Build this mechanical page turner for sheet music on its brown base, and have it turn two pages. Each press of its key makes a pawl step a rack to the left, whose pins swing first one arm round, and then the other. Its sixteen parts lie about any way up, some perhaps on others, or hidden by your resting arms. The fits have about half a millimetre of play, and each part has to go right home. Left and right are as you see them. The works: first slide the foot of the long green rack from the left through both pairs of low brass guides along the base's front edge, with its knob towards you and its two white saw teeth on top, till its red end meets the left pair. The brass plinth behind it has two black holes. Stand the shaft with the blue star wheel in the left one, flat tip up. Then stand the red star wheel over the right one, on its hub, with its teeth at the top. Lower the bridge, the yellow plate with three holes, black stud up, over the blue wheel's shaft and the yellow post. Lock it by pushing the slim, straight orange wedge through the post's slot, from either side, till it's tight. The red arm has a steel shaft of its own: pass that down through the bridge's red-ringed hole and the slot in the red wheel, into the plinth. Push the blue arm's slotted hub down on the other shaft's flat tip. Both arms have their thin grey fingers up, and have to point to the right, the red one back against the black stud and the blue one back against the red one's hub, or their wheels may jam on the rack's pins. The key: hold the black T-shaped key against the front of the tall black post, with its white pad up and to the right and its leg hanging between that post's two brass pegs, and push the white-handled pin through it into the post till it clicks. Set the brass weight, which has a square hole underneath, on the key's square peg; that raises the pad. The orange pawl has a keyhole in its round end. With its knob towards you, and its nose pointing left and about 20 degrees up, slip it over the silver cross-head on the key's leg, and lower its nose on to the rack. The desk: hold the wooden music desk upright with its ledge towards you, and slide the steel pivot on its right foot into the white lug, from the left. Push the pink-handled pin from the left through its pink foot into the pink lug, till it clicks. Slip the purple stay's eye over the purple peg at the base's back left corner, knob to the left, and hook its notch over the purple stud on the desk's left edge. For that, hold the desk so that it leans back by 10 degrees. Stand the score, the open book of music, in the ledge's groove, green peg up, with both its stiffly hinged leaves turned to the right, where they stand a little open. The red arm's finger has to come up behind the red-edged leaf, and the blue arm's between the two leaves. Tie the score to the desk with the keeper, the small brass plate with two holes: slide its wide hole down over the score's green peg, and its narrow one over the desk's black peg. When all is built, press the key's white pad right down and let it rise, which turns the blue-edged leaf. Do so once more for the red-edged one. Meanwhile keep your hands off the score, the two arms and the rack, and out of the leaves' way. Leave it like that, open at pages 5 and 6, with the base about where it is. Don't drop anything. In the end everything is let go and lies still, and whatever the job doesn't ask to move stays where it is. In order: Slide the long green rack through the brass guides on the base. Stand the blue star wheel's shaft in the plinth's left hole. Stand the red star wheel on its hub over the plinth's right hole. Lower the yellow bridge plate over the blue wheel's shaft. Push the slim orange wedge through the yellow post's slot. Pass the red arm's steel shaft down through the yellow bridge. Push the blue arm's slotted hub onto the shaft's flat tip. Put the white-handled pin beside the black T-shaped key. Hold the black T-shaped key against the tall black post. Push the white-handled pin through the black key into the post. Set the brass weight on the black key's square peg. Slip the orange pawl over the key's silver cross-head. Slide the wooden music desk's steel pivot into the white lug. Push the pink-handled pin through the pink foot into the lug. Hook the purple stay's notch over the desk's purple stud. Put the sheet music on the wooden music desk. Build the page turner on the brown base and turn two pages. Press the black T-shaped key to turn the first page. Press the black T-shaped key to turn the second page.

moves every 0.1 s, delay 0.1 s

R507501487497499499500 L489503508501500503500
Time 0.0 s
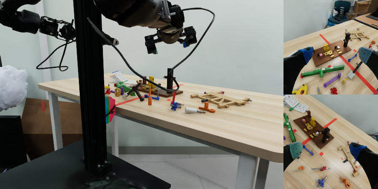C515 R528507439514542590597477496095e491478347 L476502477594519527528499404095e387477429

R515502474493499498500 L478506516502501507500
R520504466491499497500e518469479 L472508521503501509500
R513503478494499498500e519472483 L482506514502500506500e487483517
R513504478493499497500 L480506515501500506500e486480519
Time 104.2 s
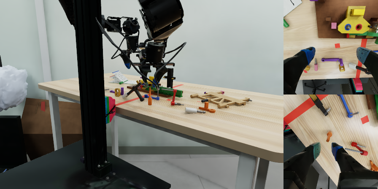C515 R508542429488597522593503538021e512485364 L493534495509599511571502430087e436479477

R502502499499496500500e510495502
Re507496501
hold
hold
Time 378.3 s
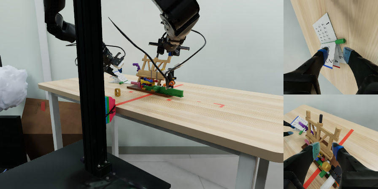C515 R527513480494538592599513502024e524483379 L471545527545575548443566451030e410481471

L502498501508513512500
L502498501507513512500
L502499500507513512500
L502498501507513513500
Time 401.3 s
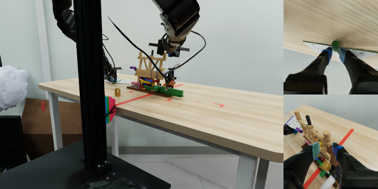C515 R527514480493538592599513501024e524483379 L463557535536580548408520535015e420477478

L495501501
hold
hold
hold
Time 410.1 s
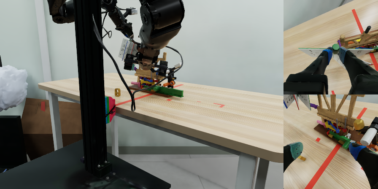C515 R504530460498540592598517495093e512485364 L490496509548570552560516422014e413470481

L515494491494486489490e521524491
L523497485494490491490
L529496483497494495490
L527497485499498498490
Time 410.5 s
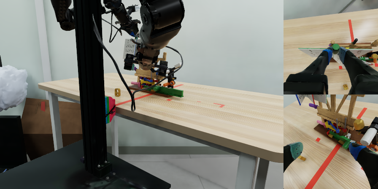C515 R504530460498540592598517495093e512485364 L497494504549568555572505431014e421477479

L524502488
L521506492e525514486
L520508490e523514484
L515510492
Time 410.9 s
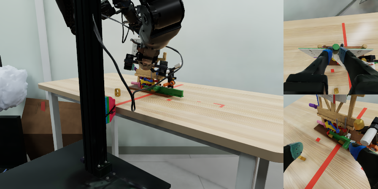C515 R504530460498540592598517495093e512485364 L509495498550567555573503431014e433483474

L511507496
L507507498
L505508499e507512483
L504507501e507514479
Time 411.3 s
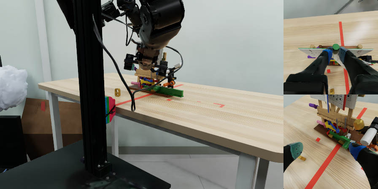C515 R504530460498540592598517495093e512485364 L512497497549567555573503431014e437485471

L503510499
L502508501
L503507501
L503505501e505508484
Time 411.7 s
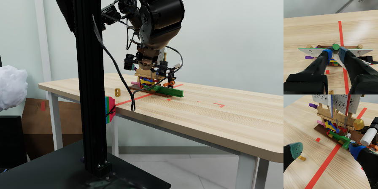C515 R504530460498540592598517495093e512485364 L513500497549568555573503432014e439489465

L501503500e505508485
L500503499
hold
L500500502
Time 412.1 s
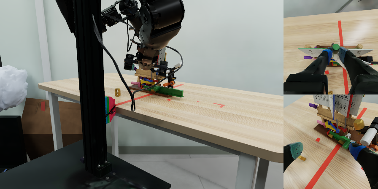C515 R504530460498540592598517495093e512485364 L513501496549568555573503431014e440490462

hold
hold
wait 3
L499505502499499498490
L497510503498499498490
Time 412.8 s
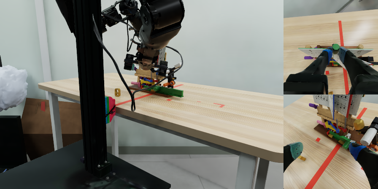C515 R504530460498540592598517495093e512485364 L514501498550566556573503432014e439491462

L496510501
L497510501498500500490e498505490
L499509501e499505489
L498512499498499499490
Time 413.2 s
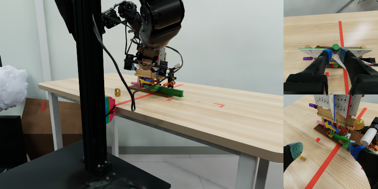C515 R504530460498540592598517495093e512485364 L513504498550567555573500432014e438492460

L498509499
L499509499498500500490
L499509499498500500490
L499507499
